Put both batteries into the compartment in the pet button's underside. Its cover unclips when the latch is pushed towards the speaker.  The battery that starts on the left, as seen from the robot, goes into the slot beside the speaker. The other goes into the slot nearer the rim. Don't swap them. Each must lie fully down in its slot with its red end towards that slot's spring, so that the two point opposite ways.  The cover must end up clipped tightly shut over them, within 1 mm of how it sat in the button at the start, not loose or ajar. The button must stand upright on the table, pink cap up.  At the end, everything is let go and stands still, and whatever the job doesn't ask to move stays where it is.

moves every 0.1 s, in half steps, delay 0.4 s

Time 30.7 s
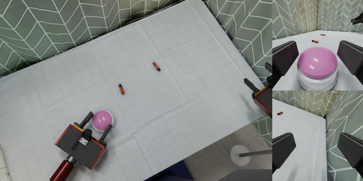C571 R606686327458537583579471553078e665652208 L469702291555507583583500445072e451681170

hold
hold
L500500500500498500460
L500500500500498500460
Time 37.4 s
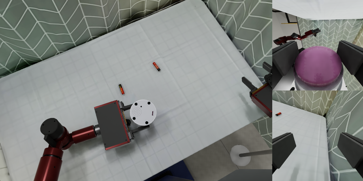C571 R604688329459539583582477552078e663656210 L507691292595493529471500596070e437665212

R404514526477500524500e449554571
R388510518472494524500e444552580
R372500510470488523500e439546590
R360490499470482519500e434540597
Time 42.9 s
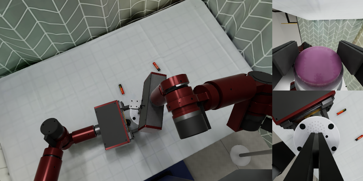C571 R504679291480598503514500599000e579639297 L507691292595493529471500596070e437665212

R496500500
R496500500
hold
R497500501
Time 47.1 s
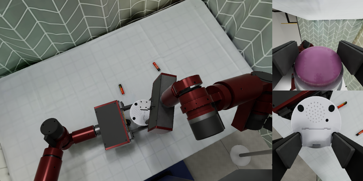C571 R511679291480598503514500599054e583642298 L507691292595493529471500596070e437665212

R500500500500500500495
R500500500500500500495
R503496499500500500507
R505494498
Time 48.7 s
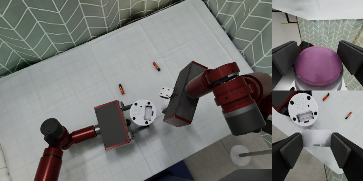C571 R525665294481598508537500593049e584644298 L507691292595494529471500596070e437665212

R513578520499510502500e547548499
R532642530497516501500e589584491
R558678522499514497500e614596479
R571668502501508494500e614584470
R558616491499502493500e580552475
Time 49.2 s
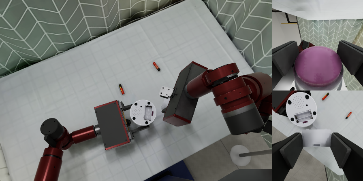C571 R525669295480598508539500592049e587647298 L507691292595494529471500596070e437665212

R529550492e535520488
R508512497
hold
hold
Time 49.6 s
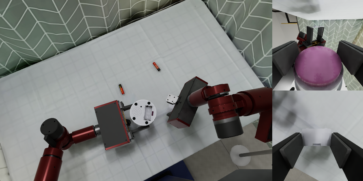C571 R534701298481598510546500589049e606663294 L507691292595494529471500596070e437665212

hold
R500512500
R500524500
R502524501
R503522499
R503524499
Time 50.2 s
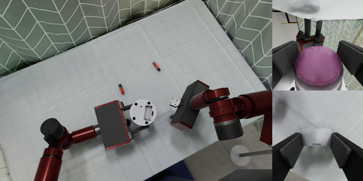C571 R537705298482598509546500589049e610665293 L507691292595494529471500596070e437665212

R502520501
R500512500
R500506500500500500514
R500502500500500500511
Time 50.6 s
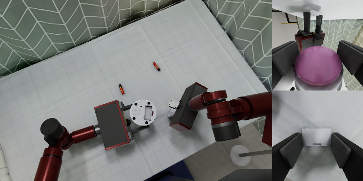C571 R537710298482598509546500589049e611666292 L507691292595494529471500596070e437665212

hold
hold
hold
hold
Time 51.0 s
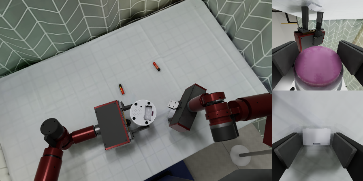C571 R537712298482598509546500589059e612667292 L507691292595494529471500596070e437665212

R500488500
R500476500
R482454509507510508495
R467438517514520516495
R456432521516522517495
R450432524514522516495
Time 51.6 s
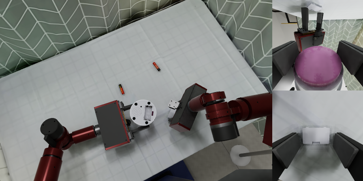C571 R537711298482598509546500589060e611666292 L507691292595494529471500596070e437665212

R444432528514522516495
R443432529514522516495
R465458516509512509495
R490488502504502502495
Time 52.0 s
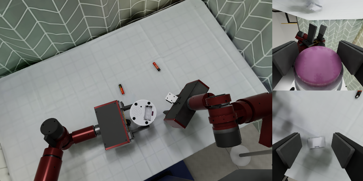C571 R530698302475594522558497581054e606664292 L507691292595494529471500596070e437665212

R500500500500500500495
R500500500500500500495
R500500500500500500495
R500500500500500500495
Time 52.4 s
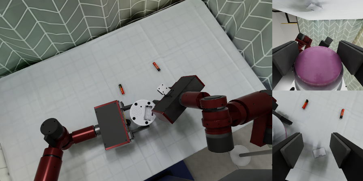C571 R521688306470590532568496573047e598660292 L507691292595494529471500596070e437665212

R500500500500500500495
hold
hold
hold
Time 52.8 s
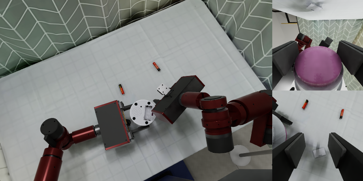C571 R521688306471590533568496573041e598660292 L507691292595494529471500596070e437665212

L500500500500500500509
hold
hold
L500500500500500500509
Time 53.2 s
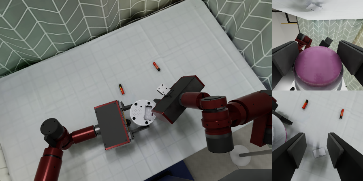C571 R521688306471590533568496573037e598660292 L507691292595494529471500596070e437665212

L500500500500500500495
L501500498500500500495
L500500500500500500495
L500500500500500500509
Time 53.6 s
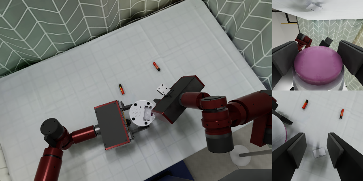C571 R521688306471590533568496573037e598660292 L507691292595494529471500596071e437665212

hold
hold
hold
hold
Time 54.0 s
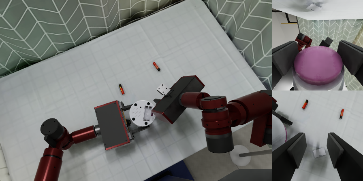C571 R521688306471590533568496573037e598660292 L507691292596494529471500596071e437665212

hold
L500502500500500500490
hold
L500500500500500500460
L500498500500500500460
L500500500500500500460
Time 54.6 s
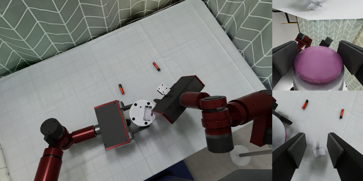C571 R521688306471590533568496573037e598660292 L507691292595493529471500596071e437665212

hold
hold
hold
hold
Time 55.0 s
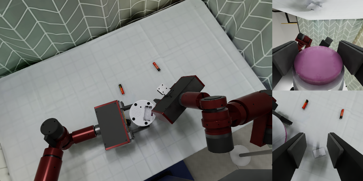C571 R521688306471590533568496573037e598660292 L507691292595493529471500596070e437665212

L499500502e501502498
L496504503500494500490e505512485
L493508505501484498490e509528460
L485512504499478497490e513540442
L474512503498474499490e520542429
L464510500500470500490e523544418
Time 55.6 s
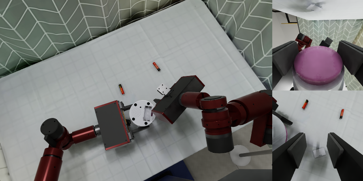C571 R521688306471590533568496573037e598660292 L507691292595493530470500595070e437666210

L455506495498466499490e524540411
L446500491498464499490e524534407
L445496486500468500490e523526413
L448494483498472499490e521516428
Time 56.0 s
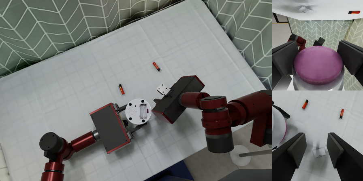C571 R521688306471590533568496573037e598660292 L502692294588493546454499589070e440673199

L456494485498478499490e518510442
L475498487500488500490e511506465
L491500496e504502487
hold
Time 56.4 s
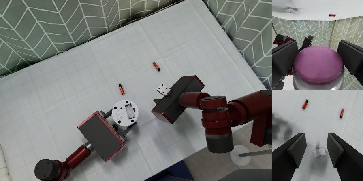C571 R521688306471590533568496573037e598660292 L491691293574493567433500574070e445679182

hold
hold
hold
L494496504501492498490e514502489
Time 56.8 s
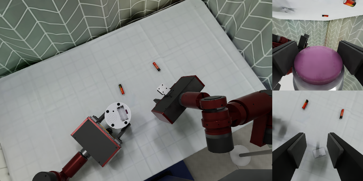C571 R521688306471590533568496573037e598660292 L486691291569493572427500569070e448681175

L473490509504470497490e555502467
L445490508504448497490e595498445
L415498495499436497490e615488437
L403508480496440498490e606480444
L428512478494458499490e572482464
L472508488496482498490e530492484
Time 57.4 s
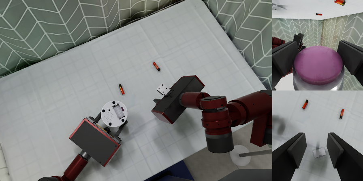C571 R521688306471590533568496573037e598660292 L481689293556491582417499556070e454680171

L497502496
hold
hold
hold
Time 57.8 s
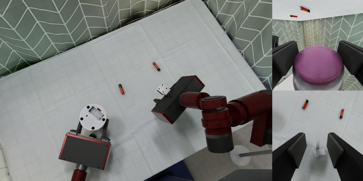C571 R521688306471590533568496573037e598660292 L465690290523493597403500523070e472678161

R495502497e497498501
R480512495e491494500
R462524490500502500500e480488499
R449536486503506499500e470480498
R439544487504508500500e462474496
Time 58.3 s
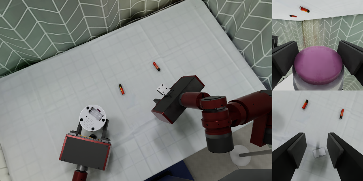C571 R521688306471590533568496573037e598660292 L465691290523493597403500523070e473678161

R436548495506508501500e458470495
R435550505508512502500e454466493
R436548520510514503500e452462489
R441538538513516506500e453462487
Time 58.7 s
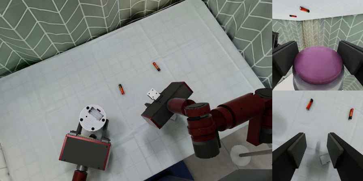C571 R512694304471590534570495571037e593657292 L465691290523493597403500523070e473678161

R445526551514520512500e456464485
R449512562518520513500e460464482
R453496568517518515500e464466482
R457480568516514517500e470472485
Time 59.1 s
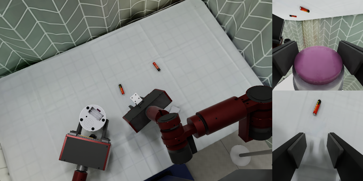C571 R499705306473587541577494564037e584650290 L465691290523493597403500523070e473678161

R466474559514512516500e478478487
R475476546512510513500e481482488
R484484528508506506500e488488492
R495492511e496496496
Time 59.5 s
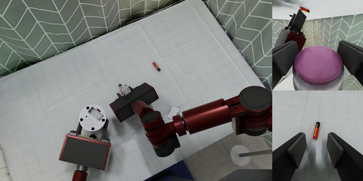C571 R488707319470578555586497552037e576643287 L465691290523493597403500523070e473678161

R499496502
hold
hold
hold
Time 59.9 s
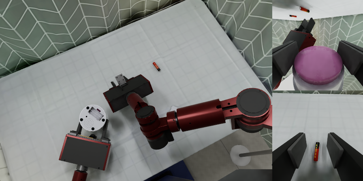C571 R483703327468572562589500546037e572640284 L465691290523493597403500523070e473678161

R500512500500498500495
R502524501500496500495
R504522502500498500492
R504522502500500500490
R502526501500500500492
